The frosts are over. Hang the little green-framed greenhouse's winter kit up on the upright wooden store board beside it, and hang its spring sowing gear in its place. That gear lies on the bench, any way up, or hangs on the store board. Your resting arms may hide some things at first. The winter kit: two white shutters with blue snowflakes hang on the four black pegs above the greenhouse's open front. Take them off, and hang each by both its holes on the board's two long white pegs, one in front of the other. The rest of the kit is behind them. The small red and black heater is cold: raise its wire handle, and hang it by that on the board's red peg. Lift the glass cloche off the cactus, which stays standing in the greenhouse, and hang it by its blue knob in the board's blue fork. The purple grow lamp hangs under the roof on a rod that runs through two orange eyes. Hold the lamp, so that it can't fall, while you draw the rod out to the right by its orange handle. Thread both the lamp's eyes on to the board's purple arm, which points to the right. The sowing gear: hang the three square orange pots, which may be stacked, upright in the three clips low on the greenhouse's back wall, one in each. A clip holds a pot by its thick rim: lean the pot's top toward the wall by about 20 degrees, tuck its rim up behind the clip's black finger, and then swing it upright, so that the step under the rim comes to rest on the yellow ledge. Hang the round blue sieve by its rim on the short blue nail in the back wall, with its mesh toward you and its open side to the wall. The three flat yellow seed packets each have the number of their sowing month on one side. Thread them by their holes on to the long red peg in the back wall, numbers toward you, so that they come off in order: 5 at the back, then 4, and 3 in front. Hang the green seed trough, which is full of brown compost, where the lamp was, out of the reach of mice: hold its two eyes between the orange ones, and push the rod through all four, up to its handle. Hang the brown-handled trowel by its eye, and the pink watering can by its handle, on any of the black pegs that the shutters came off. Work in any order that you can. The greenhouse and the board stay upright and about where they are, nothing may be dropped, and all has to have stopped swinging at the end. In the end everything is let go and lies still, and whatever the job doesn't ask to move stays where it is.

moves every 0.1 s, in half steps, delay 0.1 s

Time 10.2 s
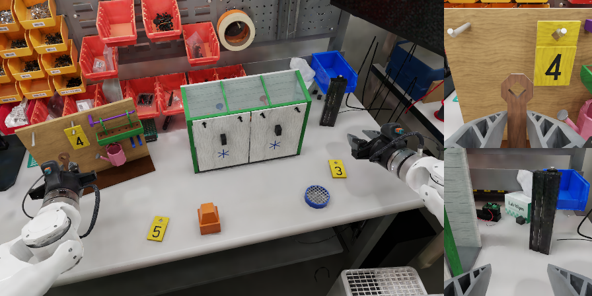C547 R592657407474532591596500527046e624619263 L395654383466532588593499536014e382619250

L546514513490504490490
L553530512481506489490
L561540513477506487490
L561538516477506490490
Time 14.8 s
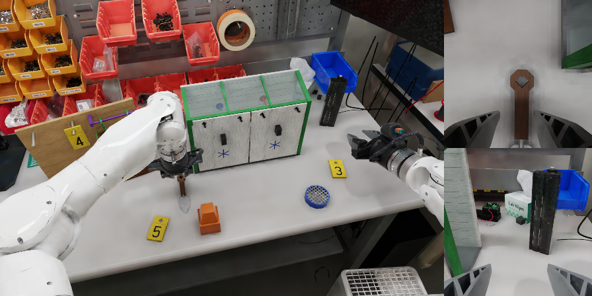C547 R592657407474532591596500527046e624619263 L462682392495597525598500520027e419613312

L447482504536498510500
L446500499534498511507
L456496499536500510507
L459498499536500510507
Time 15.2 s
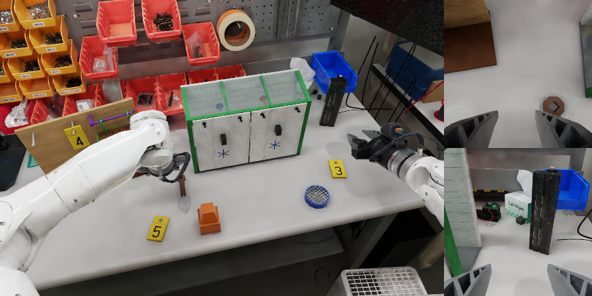C547 R592657407474532591596500527046e624619263 L451677394488587548597501523031e406610303

L460498498536498510500e458504457
L463496498533498510505e465502462
L462492500534498511500
L462488500536496510505
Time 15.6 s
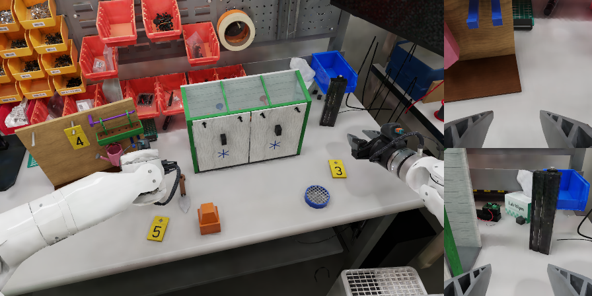C547 R592657407474532591596500527046e624619263 L442675395480569569597502526038e398612295

L465496494533498510500
L465492497533498510500
L463490496533496510500
L462488494536496510506
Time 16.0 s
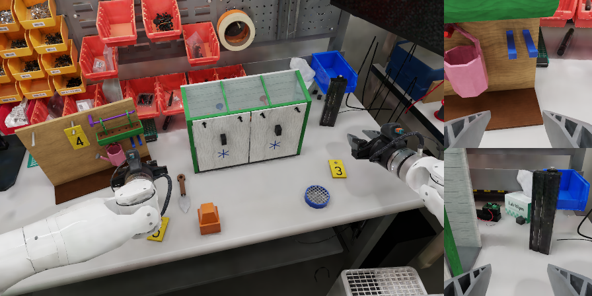C547 R592657407474532591596500527046e624619263 L434671396474547584596501529042e393616289

L462488494534496511506
L458488492531496511507
L457480493533496510500
L449478490534494511500
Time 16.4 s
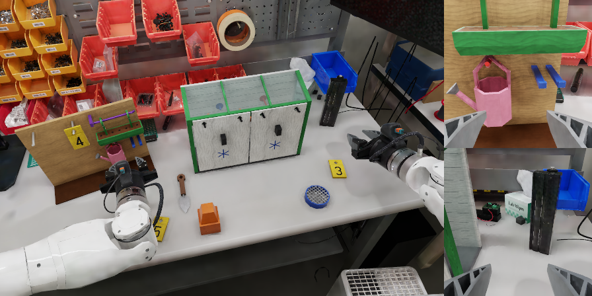C547 R592657407474532591596500527046e624619263 L426666396469521593595500532049e391620285

L444476488534494511500
L436472484534494511500
L432466482534494511500
L423458477534494511500
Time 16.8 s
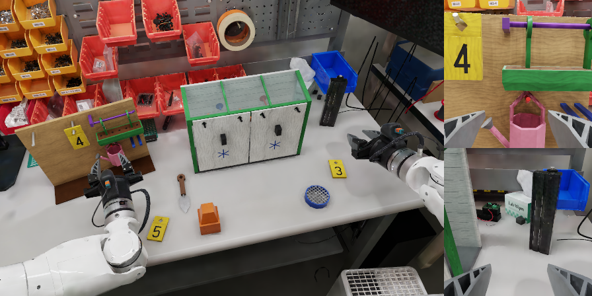C547 R592657407474532591596500527046e624619263 L415658394465493593594498535050e389623281

L415454473533494512500e483522455
L442474482519494508500e490518467
L477492493507496502500
L501494502
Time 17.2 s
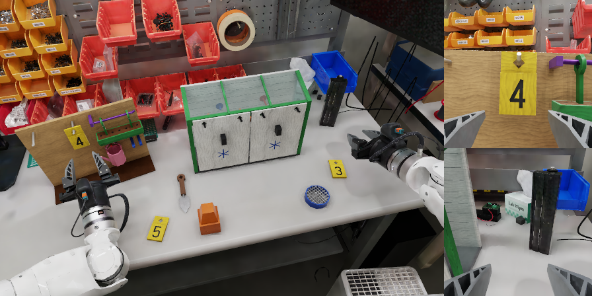C547 R592657407474532591596500527046e624619263 L402652390462475589592498538050e387626275

hold
hold
L504498502
hold
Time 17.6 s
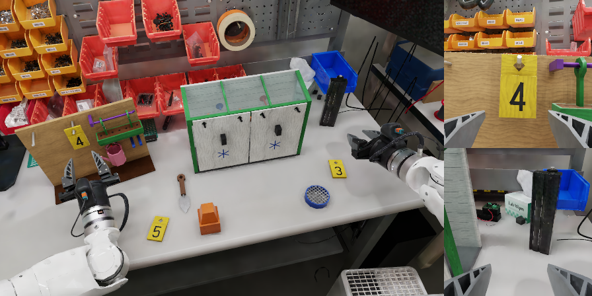C547 R592657407474532591596500527046e624619263 L402652390462474589592497538050e387626275

hold
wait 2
L492494516498500501508
L485490530497502502508
L482484532498500504505
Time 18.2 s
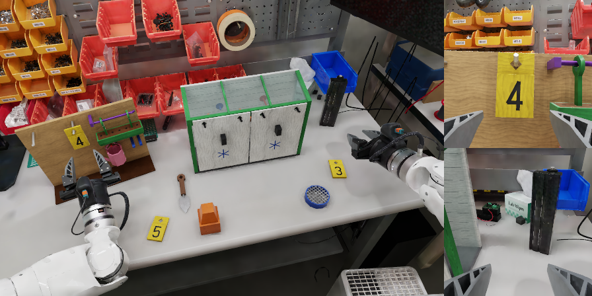C547 R592657407474532591596500527046e624619263 L402652392463475590593498537055e387626276

L481486525
L488492517
L491492515
L493494513e499506496
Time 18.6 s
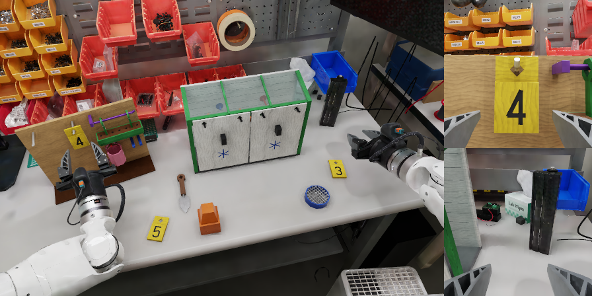C547 R592657407474532591596500527046e624619263 L399650396464475590593500537058e387625276

L493492513e499506496
L491496512
L490496513497500500500
L493496513
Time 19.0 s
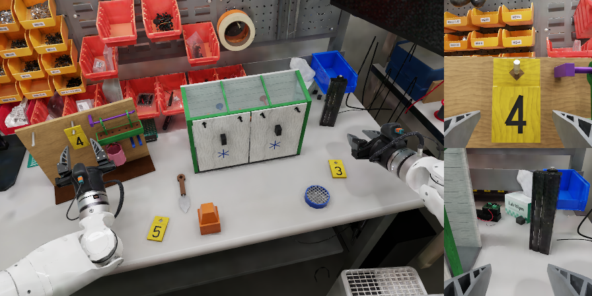C547 R592657407474532591596500527046e624619263 L398649399464475590593500537058e388626277

L492492506
L494496502
L497498500500500500460
L497498500500500500460
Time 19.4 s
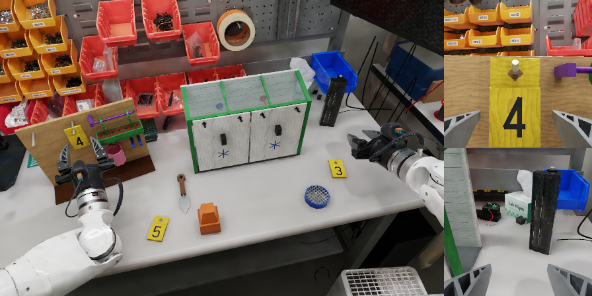C547 R592657407474532591596500527046e624619263 L398649400464476590593500537052e388626277

L496498501500498500460
L494498499500498500460
L497498500500500500460
L497500500500500500460
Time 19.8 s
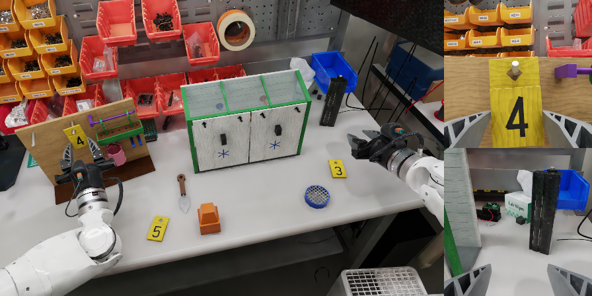C547 R592657407474532591596500527046e624619263 L398648400464476590593500537041e388625277

hold
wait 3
L500498500498500507490
L502496499494502515490
L504496492496502511490
